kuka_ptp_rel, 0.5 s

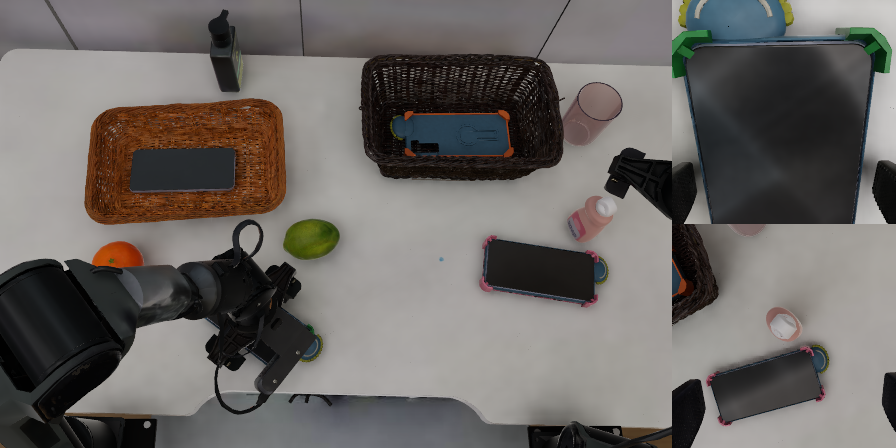R joints -16 77 -62 0 59 10, 297 -384 233, 31 -6 -95, -39 -92 -7, 99. L joints -48 109 -43 -1 30 77, 175 107 18, -1 2 -100, -81 58 2, 99. Camera 3 1 907, 35 0 -94, 2 -100 1

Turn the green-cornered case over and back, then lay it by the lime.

R: GRIP(99.6)
L: PTP_REL {A1 -0.01, A2 -0.06, A3 -0.07, A4 -0.06, A5 0.16, A6 0.16}
L: GRIP(58.7)
